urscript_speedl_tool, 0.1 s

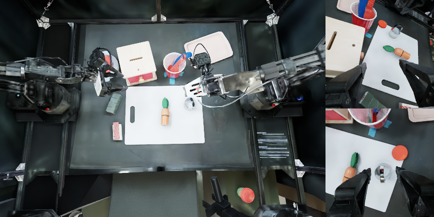R 133 740 256, -24 92 31, 94 13 33, 47. L -151 720 273, 85 51 10, 32 -36 -87, 63. Camera 888, 1 98 22, 100 -1 0

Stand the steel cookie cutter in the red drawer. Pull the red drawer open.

speedl(in_tool([-0.132, -0.021, 0.046, -0.27, -0.17, -0.05]), a=5) # right
rq_move(84) # right
speedl(in_tool([-0.011, 0.001, 0.045, 0.36, -0.49, -0.65]), a=5) # left
rq_move(0) # left
